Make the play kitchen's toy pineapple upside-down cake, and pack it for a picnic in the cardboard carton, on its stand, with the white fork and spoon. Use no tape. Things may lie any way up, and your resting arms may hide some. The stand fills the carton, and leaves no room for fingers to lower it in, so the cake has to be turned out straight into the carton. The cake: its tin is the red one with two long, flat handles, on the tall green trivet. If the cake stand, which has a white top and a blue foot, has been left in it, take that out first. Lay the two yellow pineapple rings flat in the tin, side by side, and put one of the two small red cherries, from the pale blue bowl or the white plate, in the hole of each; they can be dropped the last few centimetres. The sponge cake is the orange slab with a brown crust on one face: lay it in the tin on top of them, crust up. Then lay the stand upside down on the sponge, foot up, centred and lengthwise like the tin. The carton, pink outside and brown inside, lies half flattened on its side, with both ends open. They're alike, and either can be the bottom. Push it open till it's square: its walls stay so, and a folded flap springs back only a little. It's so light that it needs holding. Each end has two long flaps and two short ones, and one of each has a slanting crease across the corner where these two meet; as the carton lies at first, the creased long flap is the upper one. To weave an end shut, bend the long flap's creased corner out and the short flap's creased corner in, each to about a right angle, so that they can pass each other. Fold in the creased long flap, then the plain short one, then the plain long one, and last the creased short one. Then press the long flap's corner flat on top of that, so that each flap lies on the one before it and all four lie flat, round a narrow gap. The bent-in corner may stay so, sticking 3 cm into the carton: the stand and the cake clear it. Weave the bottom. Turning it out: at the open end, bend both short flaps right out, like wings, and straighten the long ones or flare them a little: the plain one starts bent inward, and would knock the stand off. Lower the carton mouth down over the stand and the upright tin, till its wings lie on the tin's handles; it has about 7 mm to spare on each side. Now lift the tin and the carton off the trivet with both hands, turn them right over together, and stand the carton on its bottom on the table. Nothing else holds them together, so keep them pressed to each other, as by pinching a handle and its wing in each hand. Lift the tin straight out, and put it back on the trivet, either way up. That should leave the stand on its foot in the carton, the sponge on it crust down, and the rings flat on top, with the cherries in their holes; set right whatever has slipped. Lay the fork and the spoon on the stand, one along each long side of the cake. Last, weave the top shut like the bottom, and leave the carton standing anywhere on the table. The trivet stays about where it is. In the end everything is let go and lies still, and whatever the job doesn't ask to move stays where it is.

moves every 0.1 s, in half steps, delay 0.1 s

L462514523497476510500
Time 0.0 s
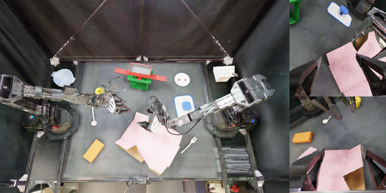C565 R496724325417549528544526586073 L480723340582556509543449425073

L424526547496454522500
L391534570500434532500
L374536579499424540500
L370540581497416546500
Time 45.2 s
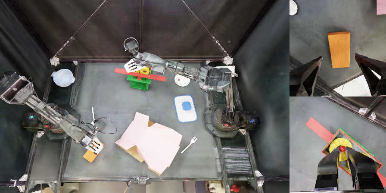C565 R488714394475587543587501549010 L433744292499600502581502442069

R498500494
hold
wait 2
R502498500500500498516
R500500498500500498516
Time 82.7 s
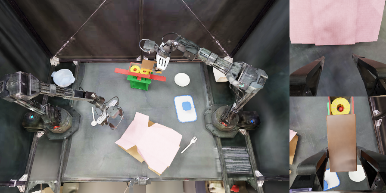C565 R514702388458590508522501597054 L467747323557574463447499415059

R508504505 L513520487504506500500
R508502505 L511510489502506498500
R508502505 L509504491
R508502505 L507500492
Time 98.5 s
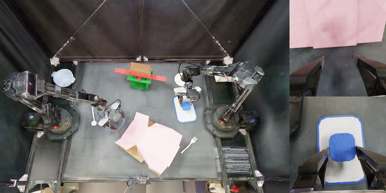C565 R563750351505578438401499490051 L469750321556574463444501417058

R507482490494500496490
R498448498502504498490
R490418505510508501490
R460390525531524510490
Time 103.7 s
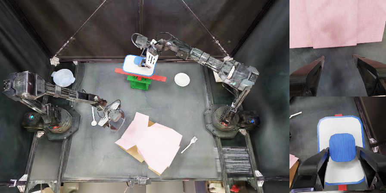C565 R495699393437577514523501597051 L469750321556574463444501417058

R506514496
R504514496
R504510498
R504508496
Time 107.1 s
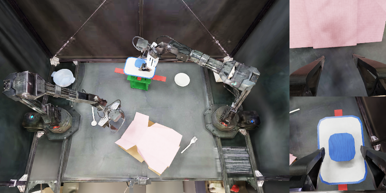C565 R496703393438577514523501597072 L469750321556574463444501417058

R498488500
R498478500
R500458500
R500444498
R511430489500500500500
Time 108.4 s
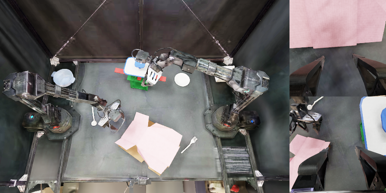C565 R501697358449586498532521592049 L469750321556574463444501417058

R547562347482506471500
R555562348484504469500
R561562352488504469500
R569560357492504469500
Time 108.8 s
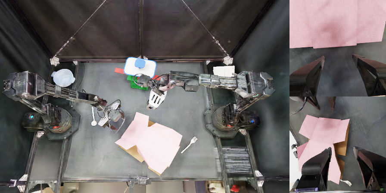C565 R509706330463592489541527587044 L469750321556574463444501417058

R572560359496504470500
R582562364500504468500
R586562368502502468500
R593562374508502471500
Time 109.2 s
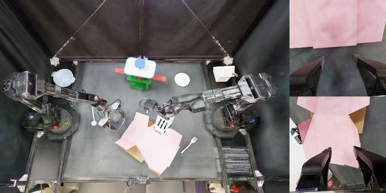C565 R521714304478597486549523584043 L469750321556574463444501417058

R597564377512502471500
R603570383518502471500
R604570389522504474500
R574572425519502481500
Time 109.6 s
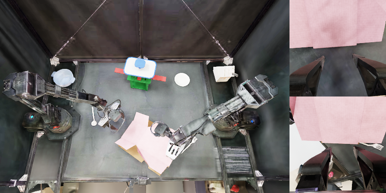C565 R537723281493599491555512583043 L469750321556574463444501417058

R543576459517500487500
R508574497513502491500
R493570516509502493500
R495562516506500494500
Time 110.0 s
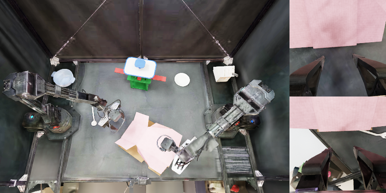C565 R544732272498600497556503583043 L469750321556574463444501417058

R497558516506500496500
R499552516506500496500
R501550514506500496500
R503538514504500494500
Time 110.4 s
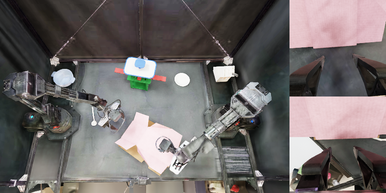C565 R543739272498600497556503583043 L469750321556574463444501417058

R503526516506500494500
R503520516506500494500
R503518516506500494500
R503518516506500496500
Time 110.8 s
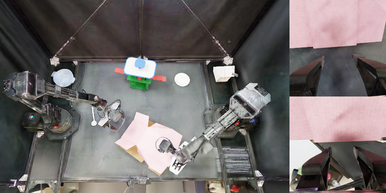C565 R543741272498600497556503583043 L469750321556574463444501417058

R503516514504500496500
R503516514504500496500
R503516514504500496500
R503516514506500494500
R503514514506500494500
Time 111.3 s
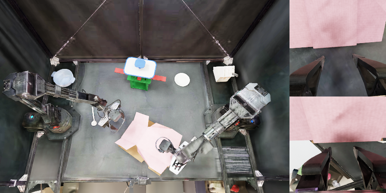C565 R543742272498600497556503583043 L469750321556574463444501417058

R503514514504500496500
R501514512
R499514512
R503514514506500494500
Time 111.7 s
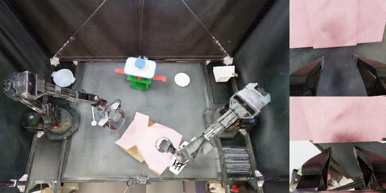C565 R543742272498600497556503583043 L469750321556574463444501417058

R503512514504500496500
R501512514504500496500
R501514514504500496500
R501512514504500496500
R503514512504500496500
R503512512504500496500
R503514514506500494500
R503514514506500494500
R501512514504500496500
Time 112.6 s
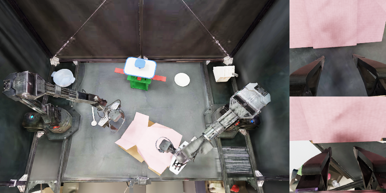C565 R543742272499600498556503583043 L469750321556574463444501417058

R499512512
R499512512
R501512512
R501512512
R495514520504500496500 L506510498
R488514525504500496500 L512518499
R484514527504500496500 L516528497
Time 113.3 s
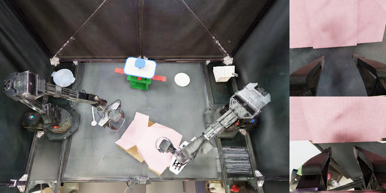C565 R543742273499600498556503583043 L469751321556574463444501417058

R484514527504500496500 L522530496
R478506526504500496500 L520526495
R472496528 L518520497
R466484532 L512512497
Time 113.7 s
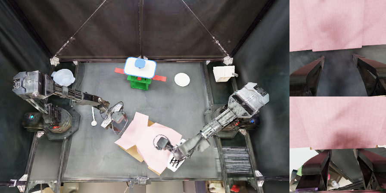C565 R540742276499600498556502583043 L472756321556574464444501417058

R461478533 L508504499
R461476535 L504500498
R459478535
R457480537
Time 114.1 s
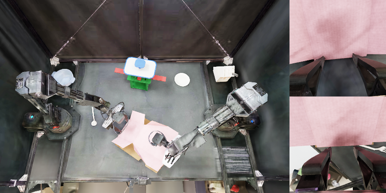C565 R535736279499600498556502583043 L472757321556574464445501417058

R449482544
R446486550504504498500 L502502498
R446494554506504498500 L502502498
R454502553506504498500 L502502496
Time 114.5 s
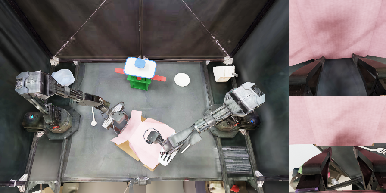C565 R529731281500600497555503584043 L473757321557574464445502417058

R460504549506504498500 L502504494
R463508545506502498500 L500506494
R463512545506504498500 L502504494
R465514546506504498500 L503504492
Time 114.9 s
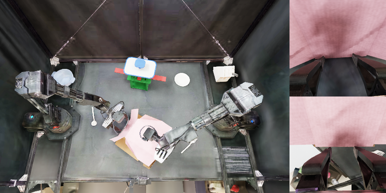C565 R526729283500600497555503584043 L473756322557574464445502417058

R465516546506504498500 L503504492
R469516544506502498500 L503504492
R471520544506502498500 L503504492
R471522542506504498500 L503504492
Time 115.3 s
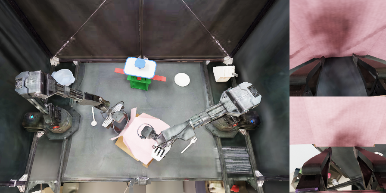C565 R523727285499600496555504584043 L473756322557574464445502417058

R475524540506504496500 L503504492
R479524539508504497500 L503504490
R485528535508502495500 L503504490
R488528533506502494500 L503502490
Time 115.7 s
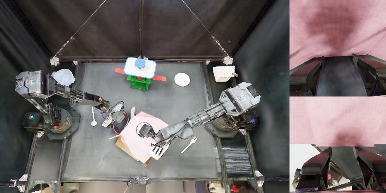C565 R521727286498600496555504584043 L473757322557574464445502417058

R490528533506502494500 L503502490
R490526531506504496500 L503502490
R492522527506504496500 L503500492
R496518522504502496500 L503500492
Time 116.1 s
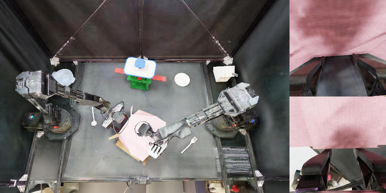C565 R519728288498600497555503583043 L473757321556574464445501417058

R499518518504500494500 L502500494
R499516518504502496500 L502500494
R499516518504502496500 L502500494
R499514518 L502500494
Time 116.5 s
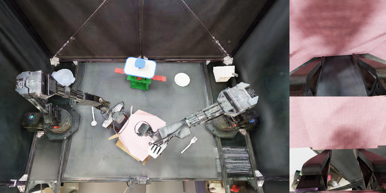C565 R519729288498600498556503583043 L473757321556574464445501417058

R499514518504500496500 L502500494
R501514518504500496500 L502498496
R501514518504502496500 L502500496
R501514518504502496500
R499512518504502496500
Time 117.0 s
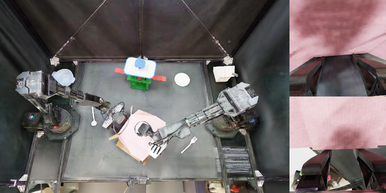C565 R519729288498600498556503583043 L473757321556574464444501417058

R501512518504500496500
R499512518504500496500
R499512518504502496500
R499512518504502496500
R499512518504502496500
R499512518504500496500
R499512518504500496500
R499512514
R499512514
R499510514
R499510514
R499510514
R495510516
R493508516
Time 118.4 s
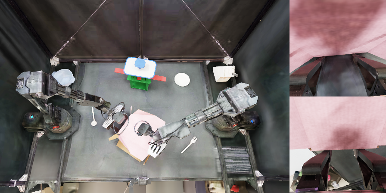C565 R519730289499600499556501583043 L473757321556574464444501417058

R487504515
R483502513
R483500509
R485498507
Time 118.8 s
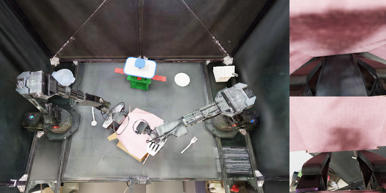C565 R518731292500600500556500583043 L473757321556574464444501417058

R492490501 L496494502
R498482498 L492488505
R512460499 L479464516
R522438498 L464444527
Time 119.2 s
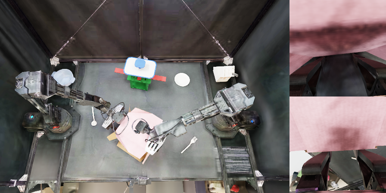C565 R517730292501600500556499583043 L472755320556574463443501418058

R528428526496496506494 L447436538502500498500
R530432552491492509494 L437438541504504496500
R518418586485480517484 L450416526519524487500
R506402607480472525486 L469390512534544478500
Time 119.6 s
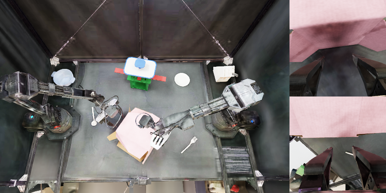C565 R522719298498600497551503586035 L465743325557573462440505420058

R488394615482458533480 L492380493546564479500
R479396619483448537486 L509382487551572482500
R462410614489434539480 L522402476557578492500
R448418610495426544487 L530418474560578500500
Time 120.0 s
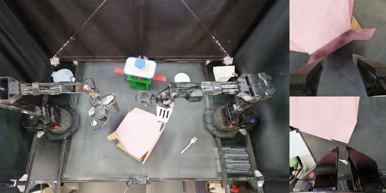C565 R519703321482597485520519596007 L464723324550577460416531455058

R437448596499418544500 L544442469563576511500
R428474581501414540500 L552460468565572517500
R417508562501414538500 L565486463567568521500
R414528548499412536500 L573502459570564523500
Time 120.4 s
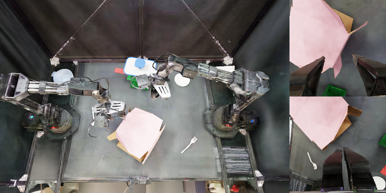C565 R509696340469591472463515592000 L471713317527593474406531514058

R407552531497412538500 L581526458570554523500
R404568523497412538500 L581542456567546521500
R401588507495414540500 L560548472545526511500
R398598497493416542500 L535548489524512504500
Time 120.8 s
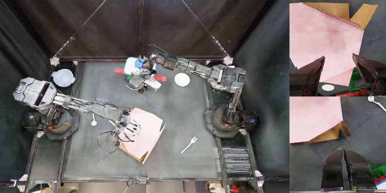C565 R493707348469584456417499556000 L484718309509599507415504553058

R413598486493432536500 L520534503510502499500
R427586481492448529500 L514524507
R453558479493470520500 L506520506
R474534476495486510500 L502520506
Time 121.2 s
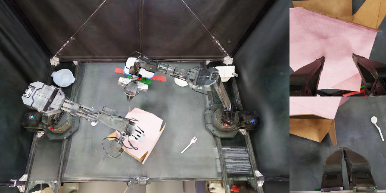C565 R479726348474578443404482519000 L487723307508599514418499557058

R486510477496496506500 L499518508
R490500475496498504500 L497516510
R494496475 L495516510
R496494476 L495514510
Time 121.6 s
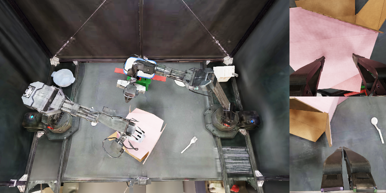C565 R477730348473577442404479517000 L488724307510599513418501557058

R498494478 L495514510
R498494476 L493516510
R500492478 L495514510
R498492476 L495514510
R498490478 L495514510
R498490478 L495516510
R498490478 L495514510
R498492478 L495514510
R498490478 L495514510
R499492482 L495514510
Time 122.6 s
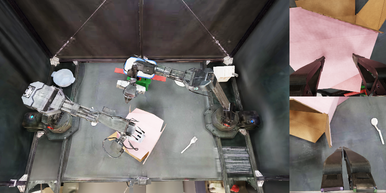C565 R476730348473577442404479517000 L488724307510599513418501557058

R499492484 L495514510
R499494486 L495514510
R499494486 L493514508
R499494486 L493514508
R499494486 L493514508
R499494486 L493514510
R499496488 L495514510
R499496490 L493514510
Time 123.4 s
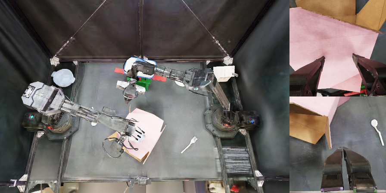C565 R476730347473577441404479517000 L488724307511599513418501557058

R499496490 L493514508
R499496490 L493514508
R501496490 L493514508
R499494490 L493514510
R501496492 L493514510
R500496494 L493514508
R500496496 L493514508
